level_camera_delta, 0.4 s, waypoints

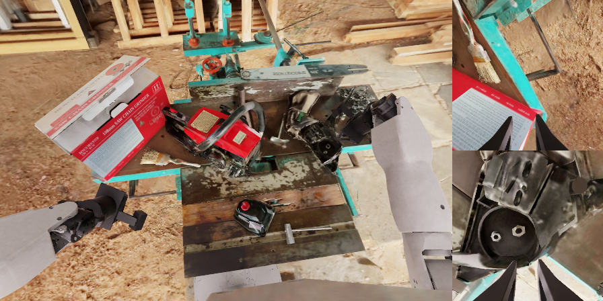R 422 693 434, -14 97 20, 71 -4 71, 20. L -301 634 184, 2 88 47, -38 44 -81, 21. Base. Head -8 61. Camera 788, 0 88 48, 100 0 0

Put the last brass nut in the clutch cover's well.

R545508523528526523499 L500500500500500500501 B500500500 E500501
